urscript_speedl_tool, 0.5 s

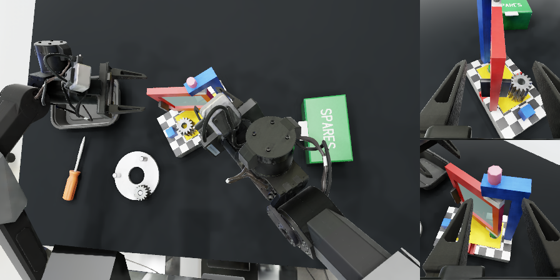R -106 460 123, -60 32 73, 78 2 63, 45. L -269 522 167, 97 24 -2, -3 0 -100, 61. Camera 730, -22 97 11, 98 22 0

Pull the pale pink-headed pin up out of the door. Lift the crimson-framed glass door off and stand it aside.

speedl(in_tool([-0.001, -0.005, 0.005, 0.00, 0.00, 0.00]), a=5) # right
rq_move(136) # right
speedl(in_tool([0.001, -0.002, 0.007, 0.00, 0.01, 0.00]), a=5) # left
rq_move(92) # left
